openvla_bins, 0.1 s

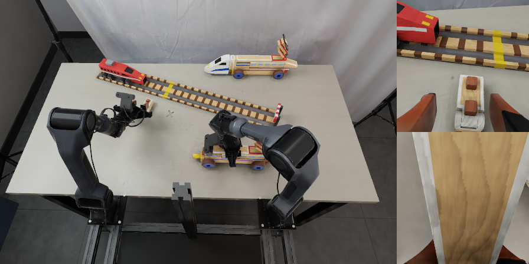R 140 78 911, 32 49 81, 5 -86 50, 31. L -250 -120 1047, 26 -48 84, 96 19 -18, 51. Camera 903, -2 -50 -86

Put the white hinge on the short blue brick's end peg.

128 128 128 128 128 128 45 128 128 130 128 128 129 132
